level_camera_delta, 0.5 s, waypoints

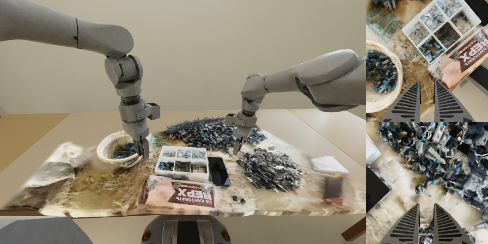R 298 573 589, 0 100 0, 65 0 76, 33. L -159 437 425, 0 100 0, 71 0 -71, 32. Base. Camera 598, 0 55 84, 100 0 0

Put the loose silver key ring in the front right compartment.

R516508486500500500501 L500500500499499500501 B499500500
